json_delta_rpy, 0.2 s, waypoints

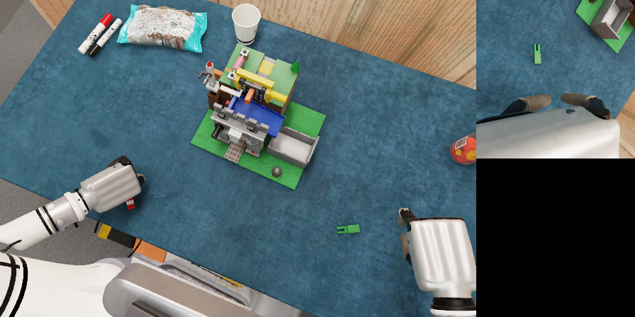R 291 -303 186, 32 20 -93, 79 48 38, 13, tips -4 78 123, -2 117 129, -9 86 77, -27 86 72, -46 90 69. L 197 277 24, 41 34 -85, 65 -76 1, 9, tips -1 78 132, 0 113 138, 10 86 85, 28 87 81, 46 93 78. Camera 132 -46 767, 28 11 -95, 39 -92 0

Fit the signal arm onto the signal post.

{"right": {"rotation": {"roll": -0.1, "pitch": 0.1, "yaw": -0.1}, "grip": 0.19, "thumb": {"thumb_x": 0.0, "thumb_y": 0.1, "thumb_z": -0.1}, "index": {"index_x": 0.0, "index_y": -0.3, "index_z": -0.1}, "middle": {"middle_x": 0.0, "middle_y": 0.0, "middle_z": -0.1}}, "left": {"position": {"x": 18.5, "y": 27.5, "z": 22.8}, "rotation": {"roll": 8.2, "pitch": -2.3, "yaw": 0.4}, "grip": 0.00, "little": {"little_x": 0.0, "little_y": 0.0, "little_z": 0.1}}}
